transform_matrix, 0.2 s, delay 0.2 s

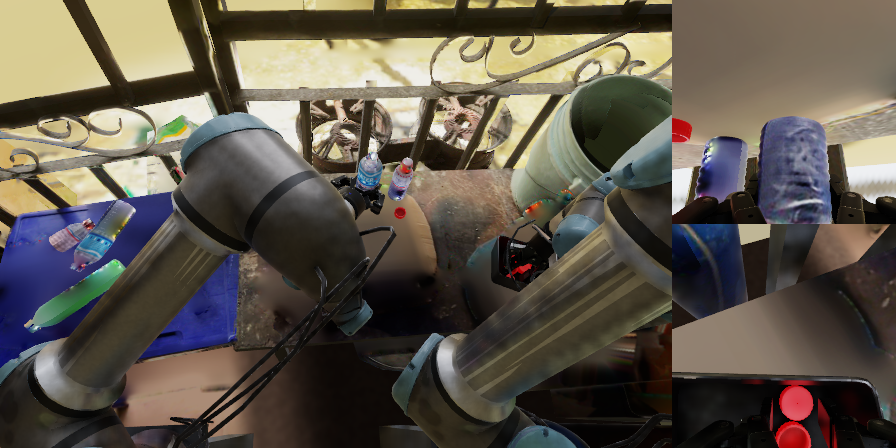R 366 -473 35, -15 18 -97, 36 92 12, 41. L 613 -138 54, 75 -47 -47, 53 85 -1, 55. Camera 78 8 867, 46 -6 -89, -4 -100 5
right matrix: -0.920 0.362 -0.149 0.366 0.334 0.924 0.185 -0.473 0.205 0.120 -0.971 0.035; gripper: 0.041
left matrix: -0.401 0.532 0.746 0.613 0.243 0.847 -0.473 -0.138 -0.883 -0.009 -0.469 0.054; gripper: 0.055

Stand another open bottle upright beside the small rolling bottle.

right matrix: -0.920 0.361 -0.152 0.365 0.332 0.925 0.186 -0.471 0.207 0.121 -0.971 0.034; gripper: 0.040
left matrix: -0.401 0.532 0.746 0.613 0.244 0.847 -0.473 -0.137 -0.883 -0.008 -0.470 0.055; gripper: 0.014
